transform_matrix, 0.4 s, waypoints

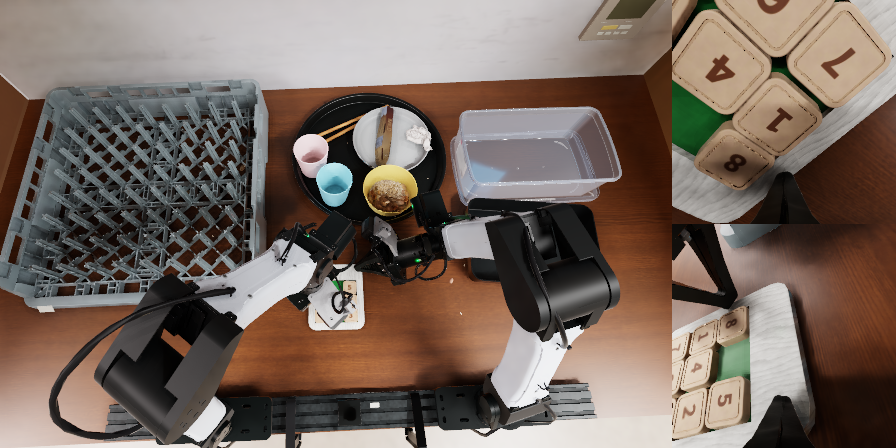R 272 -31 22, -10 87 -48, 88 -14 -45, 0. L 233 79 23, 3 7 -100, -67 74 3, 0. Camera 68 25 794, 37 -1 -93, -5 -100 -1
right matrix: 0.456 0.884 -0.103 0.272 0.469 -0.141 0.872 -0.031 0.756 -0.446 -0.479 0.022; gripper: 0.000
left matrix: -0.742 -0.669 0.028 0.233 -0.667 0.742 0.068 0.079 -0.066 0.032 -0.997 0.023; gripper: 0.000

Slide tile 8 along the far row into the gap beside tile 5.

right matrix: 0.467 0.880 -0.089 0.273 0.512 -0.187 0.838 -0.038 0.721 -0.437 -0.538 0.009
left matrix: -0.733 -0.673 0.095 0.235 -0.675 0.738 0.019 0.054 -0.083 -0.050 -0.995 0.023
